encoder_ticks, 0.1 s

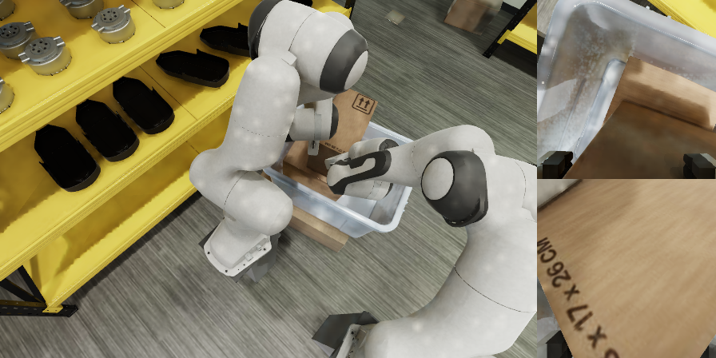R joints 25 45 18 -124 1 193 16, 434 182 432, 22 42 -88, 89 -45 1, 75. L joints 8 27 -3 -146 -36 175 -37, 422 319 423, 6 -7 -100, 83 56 1, 75. Camera -146 26 1377, 31 29 -91, 68 -73 0
2333,2556,2257,632,2054,4246,2233,75,2136,2355,2012,386,1633,4037,1622,75

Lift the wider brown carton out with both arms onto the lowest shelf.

2345,2558,2257,646,2060,4238,2238,76,2129,2341,2017,381,1639,4023,1615,75
